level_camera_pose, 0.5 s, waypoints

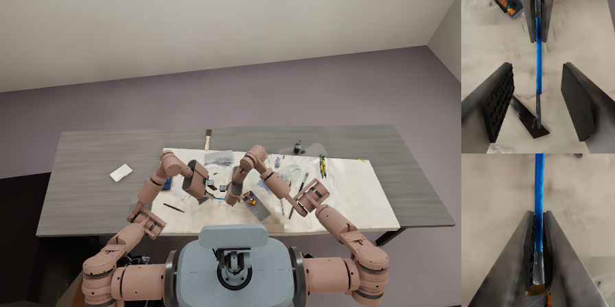R -37 1243 602, -26 97 1, 11 2 99, 5. L -104 1202 611, 50 86 -5, -12 1 -99, 39. Camera 1315, -2 82 57, 100 2 0
R491811401474597501511502599005 L474801403550586495488501401039

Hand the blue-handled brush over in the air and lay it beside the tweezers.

R491811401474597501511502599000 L475811402550587495488501401040
